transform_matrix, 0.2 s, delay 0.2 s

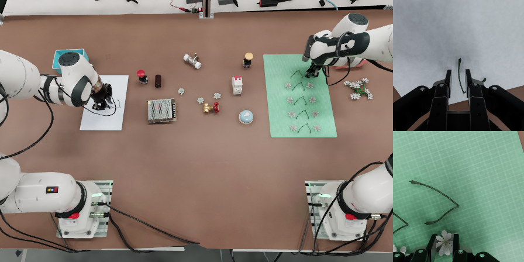R 588 -499 20, 2 7 -100, 94 -35 0, 23. L 428 468 36, 0 0 -100, 94 -34 0, 23. Camera -53 25 1032, 33 3 -94, 0 -100 -3
right matrix: 0.349 0.937 0.021 0.588 0.934 -0.350 0.066 -0.499 0.069 -0.003 -0.998 0.020; gripper: 0.023
left matrix: 0.341 0.940 -0.003 0.428 0.940 -0.341 -0.001 0.468 -0.002 -0.003 -1.000 0.036; gripper: 0.023

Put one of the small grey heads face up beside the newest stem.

right matrix: 0.355 0.935 0.023 0.593 0.932 -0.356 0.076 -0.500 0.079 -0.005 -0.997 0.017; gripper: 0.000
left matrix: 0.340 0.940 -0.003 0.428 0.940 -0.340 0.000 0.468 -0.001 -0.003 -1.000 0.036; gripper: 0.022
